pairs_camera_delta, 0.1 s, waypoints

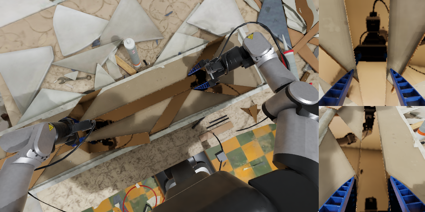R 182 -134 728, -74 38 56, -40 -91 9, 76. L -399 125 701, 0 11 99, 39 91 -10, 75. Camera 795, 0 -10 -100

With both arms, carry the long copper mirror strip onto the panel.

R: position x=+0 y=-1 z=-15 rotation rx=+0.0 ry=+0.0 rz=-0.9 grip=+1 | L: position x=+0 y=-1 z=-15 rotation rx=+0.3 ry=+0.1 rz=-0.3 grip=+1
